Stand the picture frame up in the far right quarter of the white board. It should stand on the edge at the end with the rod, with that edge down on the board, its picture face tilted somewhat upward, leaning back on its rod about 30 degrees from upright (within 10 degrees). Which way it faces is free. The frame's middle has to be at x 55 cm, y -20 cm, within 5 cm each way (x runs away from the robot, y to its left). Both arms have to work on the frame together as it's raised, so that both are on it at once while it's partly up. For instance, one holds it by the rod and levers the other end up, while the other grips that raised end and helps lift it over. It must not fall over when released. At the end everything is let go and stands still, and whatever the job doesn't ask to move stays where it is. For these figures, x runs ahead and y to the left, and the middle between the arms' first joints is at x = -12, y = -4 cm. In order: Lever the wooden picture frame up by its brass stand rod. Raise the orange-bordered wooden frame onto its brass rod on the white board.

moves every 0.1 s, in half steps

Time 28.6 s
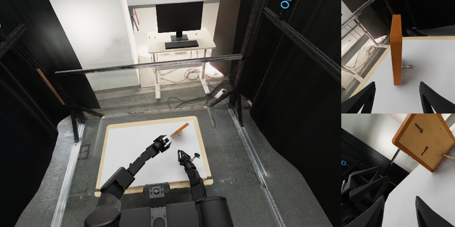C549 R505775401456488589545583533040e545773284 L486766421562530573557546432056e402746331

hold
hold
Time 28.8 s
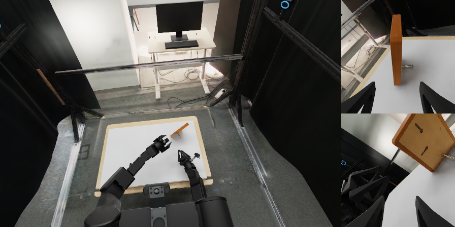C549 R505775401456488589545583533040e545773284 L486766421562530573557546432056e402746331

done
